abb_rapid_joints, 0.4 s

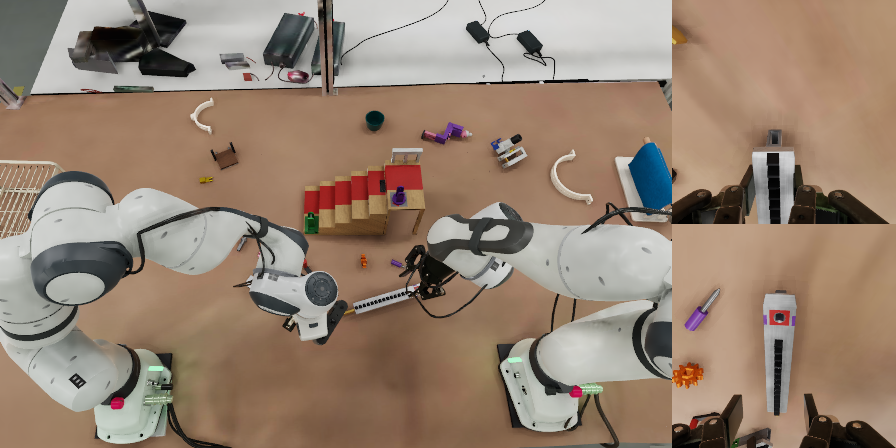R joints 18 -12 35 -164 83 148 49, 203 -198 109, -15 50 -85, -94 -33 -3, 55. L joints -38 24 -35 -135 38 135 21, 162 102 31, 12 24 -96, -84 54 3, 33. Camera -157 -10 1206, 44 0 -90, -2 -100 -1
T_ROB_R: MoveAbsJ [17.7,-12.3,34.7,-164.3,83.1,147.9,48.5], vmax, fine, tool0;
T_ROB_R: g_MoveTo 54.6;
T_ROB_L: MoveAbsJ [-38.2,24.0,-35.2,-134.5,37.9,135.3,20.5], vmax, fine, tool0;
T_ROB_L: g_MoveTo 33.0;

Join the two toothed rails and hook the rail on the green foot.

T_ROB_R: MoveAbsJ [18.5,-5.9,36.4,-162.6,89.0,154.2,46.1], vmax, fine, tool0;
T_ROB_R: g_MoveTo 53.8;
T_ROB_L: g_MoveTo 0.2;
